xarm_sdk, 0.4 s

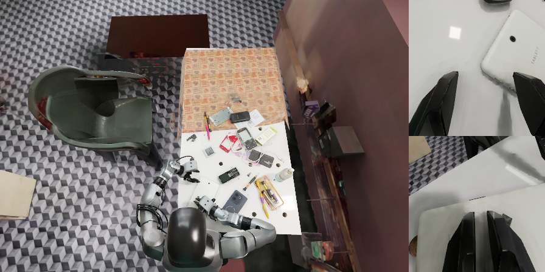R 180 -5 18, 48 74 -48, 79 -60 -13, 10. L 302 -12 18, -16 -77 -62, -95 -4 30, 52. Camera 70 -33 1122, 39 -1 -92, -1 -100 1
right.set_servo_cartesian([180.4, -4.9, 18.2, -164.4, -60.3, 39.1])
right.set_gripper_position(100)
left.set_servo_cartesian([301.7, -12.3, 18.2, 154.5, -46.6, -68.6])
left.set_gripper_position(537)

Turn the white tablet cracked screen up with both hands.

right.set_servo_cartesian([171.9, -11.8, 15.5, -164.4, -59.4, 42.0])
right.set_gripper_position(95)
left.set_servo_cartesian([301.6, -13.0, 19.1, 154.1, -46.9, -67.8])
left.set_gripper_position(543)
